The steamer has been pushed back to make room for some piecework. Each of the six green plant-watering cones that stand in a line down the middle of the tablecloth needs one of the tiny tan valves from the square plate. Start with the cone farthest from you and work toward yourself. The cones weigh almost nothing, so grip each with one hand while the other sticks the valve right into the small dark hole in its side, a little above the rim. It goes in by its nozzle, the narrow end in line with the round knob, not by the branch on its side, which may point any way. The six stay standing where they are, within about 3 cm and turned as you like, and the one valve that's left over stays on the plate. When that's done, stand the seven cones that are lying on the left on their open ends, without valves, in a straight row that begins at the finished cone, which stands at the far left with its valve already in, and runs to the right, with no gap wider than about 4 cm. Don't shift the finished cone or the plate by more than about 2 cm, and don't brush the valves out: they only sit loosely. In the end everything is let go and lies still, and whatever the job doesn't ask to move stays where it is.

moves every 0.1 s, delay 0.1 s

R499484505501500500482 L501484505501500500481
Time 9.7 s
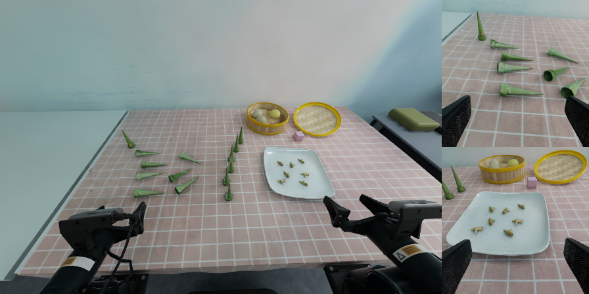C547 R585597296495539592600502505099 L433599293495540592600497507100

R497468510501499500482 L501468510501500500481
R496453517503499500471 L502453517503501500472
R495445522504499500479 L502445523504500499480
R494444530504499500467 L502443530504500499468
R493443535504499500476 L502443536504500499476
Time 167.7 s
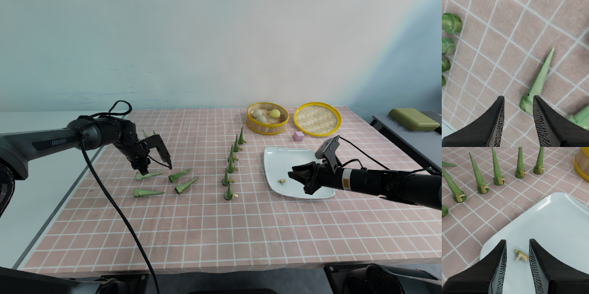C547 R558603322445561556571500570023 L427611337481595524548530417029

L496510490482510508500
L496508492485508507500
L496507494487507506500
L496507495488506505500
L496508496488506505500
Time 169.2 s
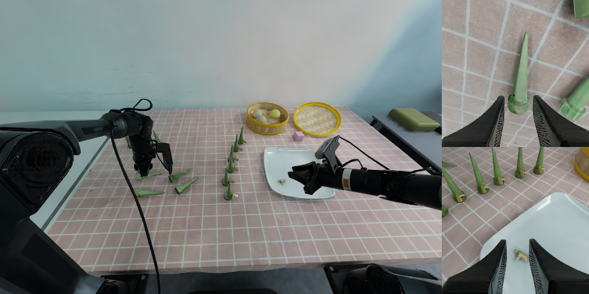C547 R558603322445561556571500570023 L427617334472596498532507405029

hold
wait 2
L499509499496501500500
L499517499493502500500
L499521500492502501500
L499520502493502501500
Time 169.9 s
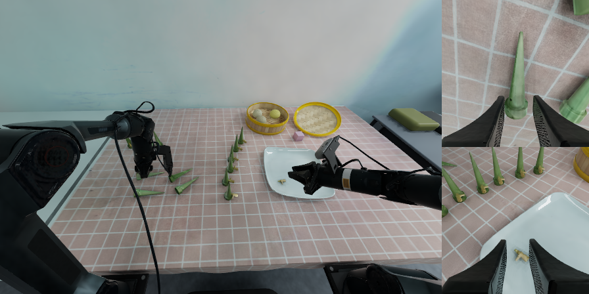C547 R558603322445561556571500570023 L426621333471596493530502404029

L499514503497501500500
L499510503
L500506504
L500505504
L500504504
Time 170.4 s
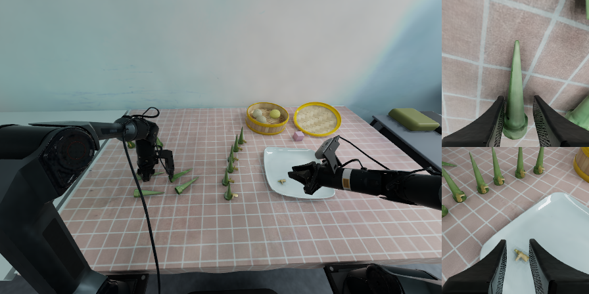C547 R558603322445561556571500570023 L426626332471595488528497404029

L499502503
L499502503501500500470
L499502503501500500470
L500502503501500500483
L500502502501500500483
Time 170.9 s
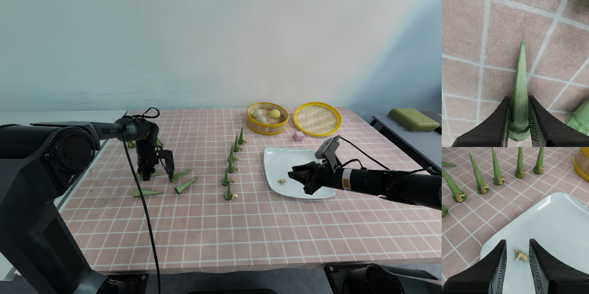C547 R558603322445561556571500570023 L426626332470595489528497404017

L500502502501500500483
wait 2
L500491503507498498490
L501481504514495496490
L503478507519493494490
L503476509521491493490
L504481511521490492490
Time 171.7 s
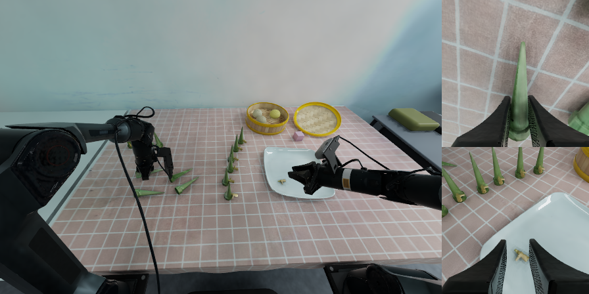C547 R558603322445561556571500570023 L426622335473596502530510405017

L505484511520489491490
L506487513520489491490
L507489514520488490490
L507490516520488489490
L506490516519488488490
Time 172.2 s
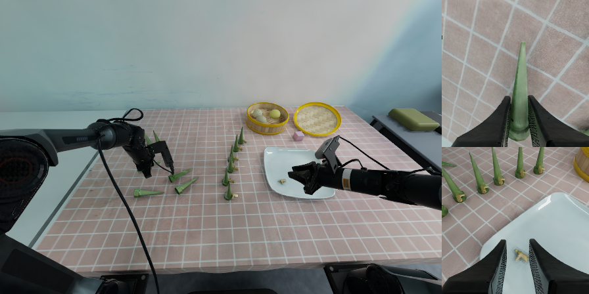C547 R558603322445561556571500570023 L428619340481595525543530415017

L506490517519487488490
L506489517519487488490
L506489518519487487490
L506488518519488487490
L506488518519488486490
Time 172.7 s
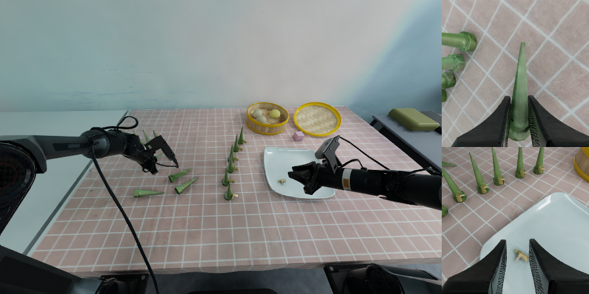C547 R558603322445561556571500570023 L430618347490589545560542431017

L505487518519487486490
L505487520519487485490
L505487521520487485490
L504488521519487484490
L505490520518488483490
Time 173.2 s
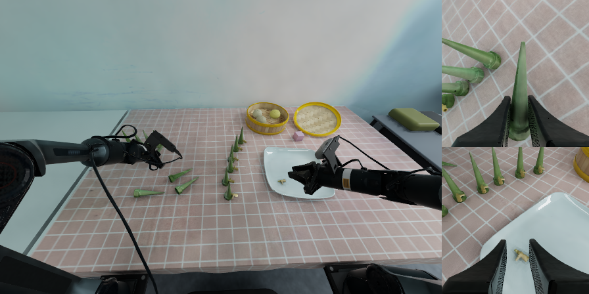C547 R558603322445561556571500570023 L433615354496576565577544453017

L505491519517490484490
L504491519517491485490
L503491519517491485490
L503490519517490484490
L502490519517490483490
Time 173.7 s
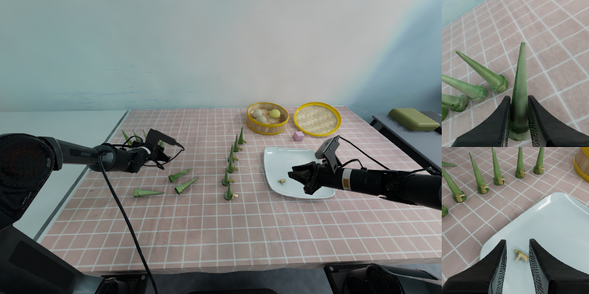C547 R558603322445561556571500570023 L435614362502560580589536471017

L503489520517490482490
L503490520517491482490
L504490520517492483490
L505491521517493483490
L504492521517494484490
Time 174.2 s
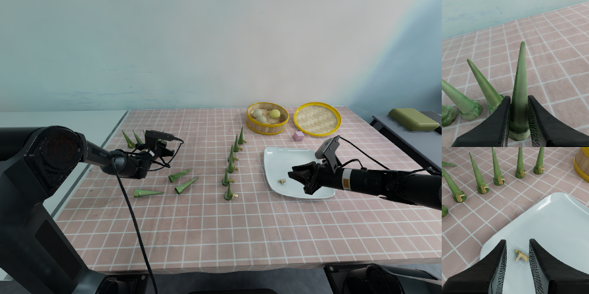C547 R558603322445561556571500570023 L437613369503541591597519488017

L503490518514495488490
L501491515511496491490
L500493513508497493490
L500495512507497494490
L500496512507497494490
